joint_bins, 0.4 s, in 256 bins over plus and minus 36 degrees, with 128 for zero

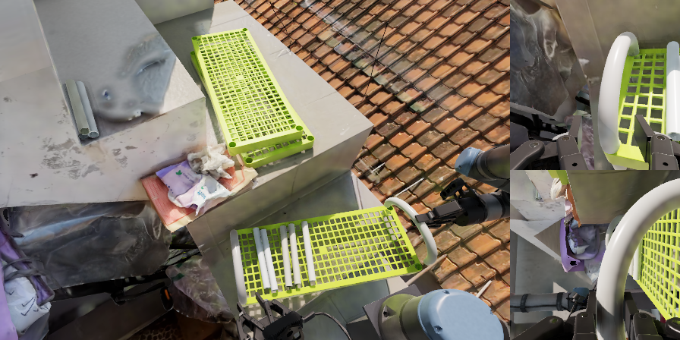R joints -141 -122 -118 -117 140 -86, 216 -464 187, 18 98 -4, -4 -3 -100, 24. L joints -162 -116 -152 1 151 -70, 189 48 144, 84 24 -48, 13 -96 -26, 49. Camera 98 57 911, 51 -18 -84, -35 -94 -1

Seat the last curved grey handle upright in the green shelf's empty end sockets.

114 121 124 128 137 115 0 128 128 128 128 128 128 141
